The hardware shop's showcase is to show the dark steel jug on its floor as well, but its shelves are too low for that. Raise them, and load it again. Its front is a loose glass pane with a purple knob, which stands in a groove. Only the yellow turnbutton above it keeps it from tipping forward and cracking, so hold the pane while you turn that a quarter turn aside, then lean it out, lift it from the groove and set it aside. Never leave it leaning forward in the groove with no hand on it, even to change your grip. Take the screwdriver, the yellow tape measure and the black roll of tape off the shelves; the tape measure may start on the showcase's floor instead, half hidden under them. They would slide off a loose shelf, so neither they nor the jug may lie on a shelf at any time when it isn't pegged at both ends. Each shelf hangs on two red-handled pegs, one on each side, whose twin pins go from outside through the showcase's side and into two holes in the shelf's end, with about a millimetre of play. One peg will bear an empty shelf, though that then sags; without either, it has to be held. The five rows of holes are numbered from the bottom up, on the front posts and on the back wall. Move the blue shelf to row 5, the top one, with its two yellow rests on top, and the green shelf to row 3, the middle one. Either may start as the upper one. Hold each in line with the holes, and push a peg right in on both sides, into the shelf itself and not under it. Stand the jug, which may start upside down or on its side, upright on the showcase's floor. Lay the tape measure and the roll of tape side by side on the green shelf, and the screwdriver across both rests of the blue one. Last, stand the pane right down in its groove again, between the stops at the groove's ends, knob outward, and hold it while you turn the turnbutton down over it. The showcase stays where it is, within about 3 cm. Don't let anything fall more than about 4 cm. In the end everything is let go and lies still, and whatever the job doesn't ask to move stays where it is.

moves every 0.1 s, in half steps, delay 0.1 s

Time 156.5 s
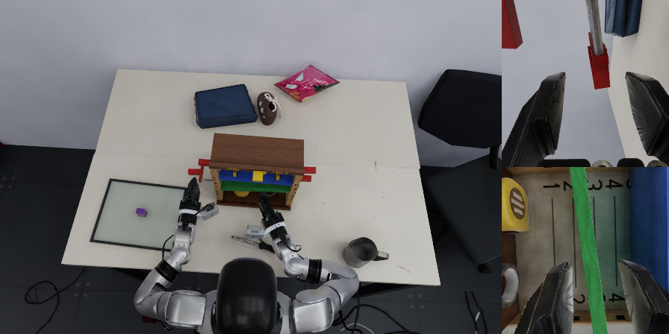C565 R515741336460497592500400497036e568738276 L462740350508499600498600501045e436744265

L486498503
L490498503
L490498503
L490498503
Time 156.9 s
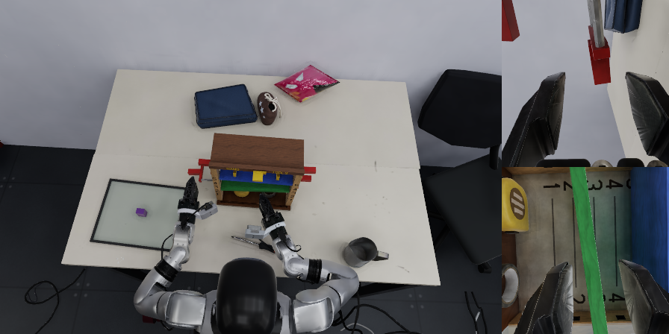C565 R515741336460497592500400497036e568738276 L461740350507499600498600501045e435744265

L492496500
L494498500
L496498500
hold
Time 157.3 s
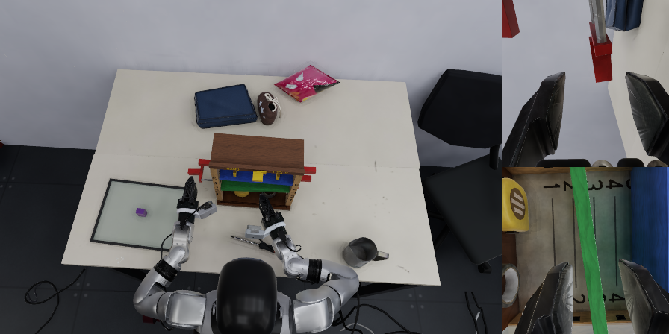C565 R515741336460497592500400497036e568738276 L460740351506499600498600501045e435743266

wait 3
R497500512 L501502512
R491500524 L499504524
R486498539 L500504538
R484494547 L506508540
R490496533 L507508528
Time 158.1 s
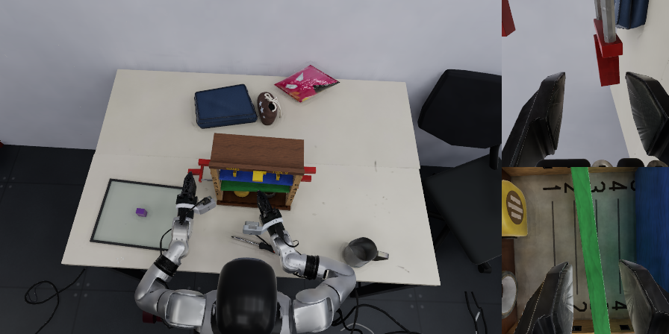C565 R513742340460498592500400497036e566738278 L459739355506498600498600502045e436743269

R492498530 L507510522
R492496530 L507506522
R490494533 L507504526
R495494526 L507504520
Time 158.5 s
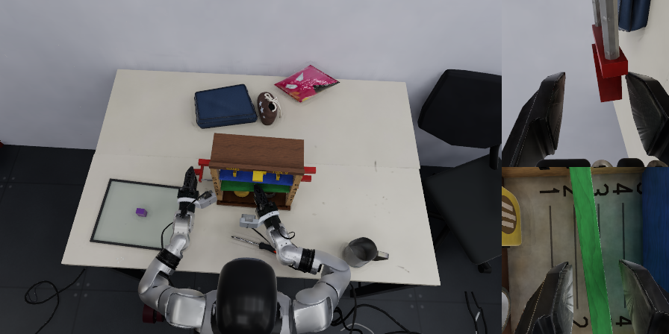C565 R510742346460498592500400498036e563738282 L459740360506499600497600501045e438743272

R499494516 L506504510
R500492508 L506502504
R502490506 L506500502
R502490504 L506500502
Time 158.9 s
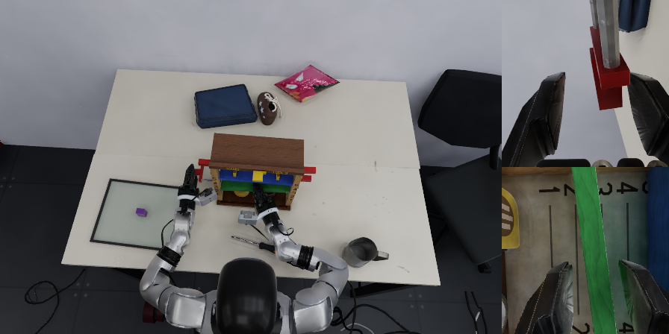C565 R510743347461499592500400498036e562738283 L459740361506499600497600501045e438743274

R502490504 L506500502
R502490504 L506500502
R500492504502500502464 L504500502500502500460
R500494502502500500464 L502500500500502500460
R500498502500500500478 L500500500500502500470
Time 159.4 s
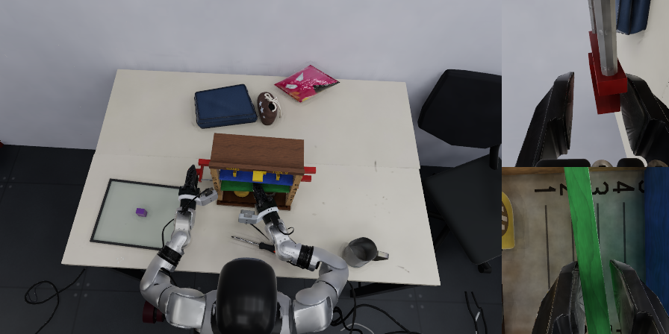C565 R510741348461497592500400497019e562738283 L460740361506499600498600501024e438743274

R502504500498500498487 L500500500500500500485
R502504500498500500487 L498502500498500500485
R502504500498500500487 L498502500498500500485
L496496498
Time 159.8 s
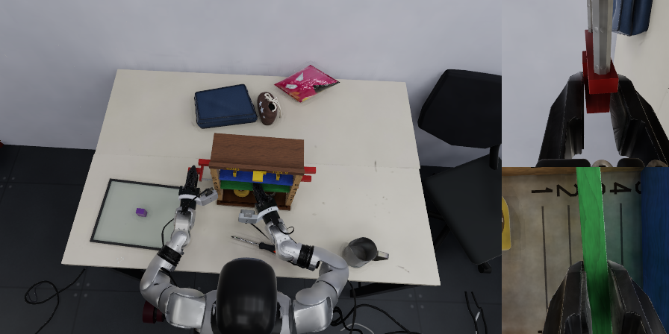C565 R510741348460497592500400497014e562737283 L460740361507499600498600501016e438743274

L496490498500498500490
L496488498
R500498500 L496492498
R500494498 L496494500
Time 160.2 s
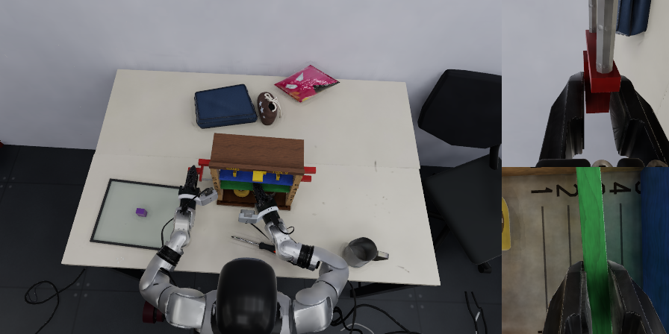C565 R510741348460497592501400497014e562737283 L460740361507500600498600500016e438743274

R500490498 L496494500
R500486498 L496494500
R498486498 L494494500
R498488500 L496494500
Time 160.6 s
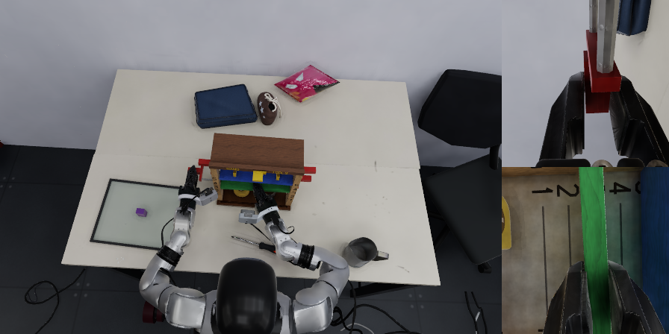C565 R510740347460499592500400499014e562737283 L460739361507500600498600500016e438743274

R498490500 L498496500
R498492500
R498490500
R498490500
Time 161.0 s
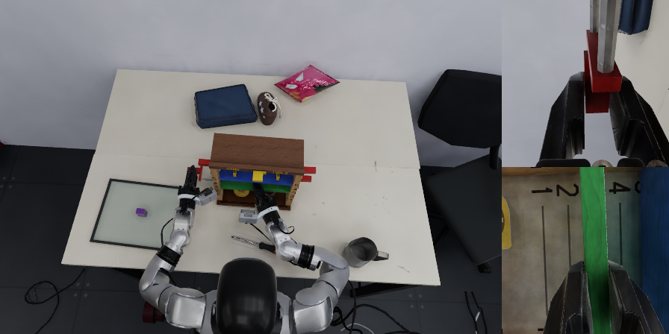C565 R510740347460499592500400499013e562737283 L460739361506499600498600501016e438742274

R498492500
R498494500
R498494500
R498496500
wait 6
R500498500502500500514 L506498500500500502507
L512498499
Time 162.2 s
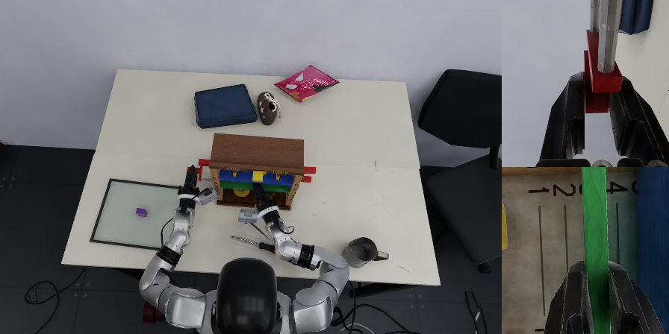C565 R510739347460498592500400498014e562737283 L460739361506499600498600501016e438743274

R500500500502500500496 L514500499500502504500
R500500500500500500487 L520502499
R500502500500500498492 L522502499
L522502499
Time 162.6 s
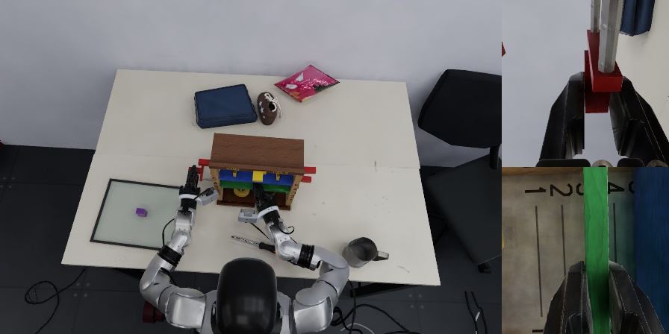C565 R510739347461497592501400497014e562737283 L462738361507499600496600502016e439743275

L522502497
L524502497
L522502499
L524502499
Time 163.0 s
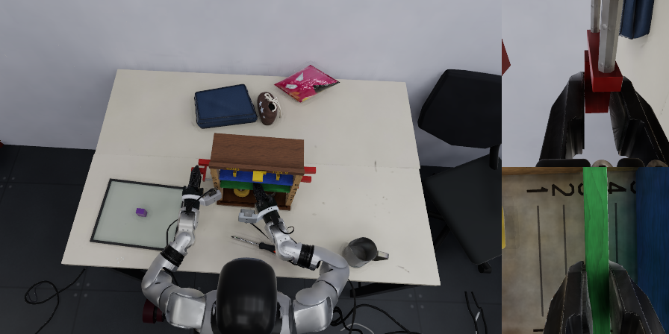C565 R510739347461497592500400497014e562737283 L464738361506499600496600501016e440743275

L524502499
L524502499
L524502497
L524502497
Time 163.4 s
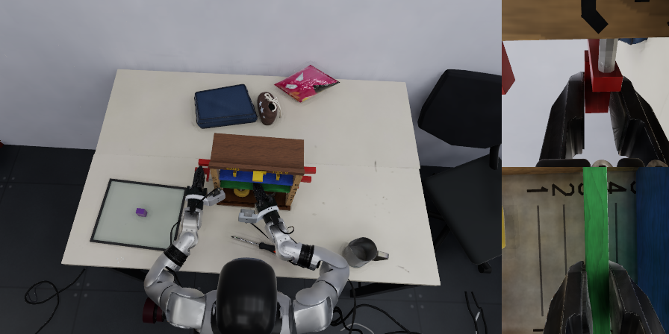C565 R510739347461497592500400497014e562737283 L467738361507499600496600501016e441744276

L524502497
L526502499
L526502499
L526502497
